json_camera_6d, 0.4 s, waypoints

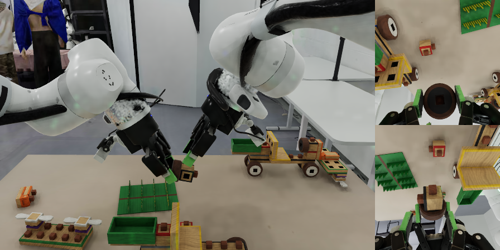R 2 75 686, -51 81 28, -2 32 -95, 52. L -36 114 696, 51 79 32, 1 -39 92, 51. Camera 528, 0 -93 -36
{"right": {"position": [0.002, 0.075, 0.686], "rotation": [0.858, 0.491, 0.149, -0.016, 0.315, -0.949], "gripper": 0.052}, "left": {"position": [-0.036, 0.114, 0.696], "rotation": [-0.857, 0.470, 0.210, 0.015, -0.385, 0.923], "gripper": 0.051}}

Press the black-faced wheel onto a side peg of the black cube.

{"right": {"position": [0.020, 0.046, 0.693], "rotation": [0.846, 0.467, -0.257, -0.213, -0.146, -0.966], "gripper": 0.041}, "left": {"position": [-0.038, 0.111, 0.699], "rotation": [-0.682, 0.343, 0.646, 0.321, -0.653, 0.686], "gripper": 0.011}}
